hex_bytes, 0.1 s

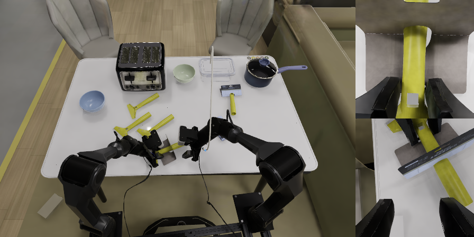R 37 812 359, -51 86 -5, 4 8 100, 44. L -85 883 374, 50 84 21, 39 0 -92, 23. Camera 906, 0 84 54, 100 0 0

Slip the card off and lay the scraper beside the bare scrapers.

7F97C17CC78F80D8B2771800800800800800800FFF
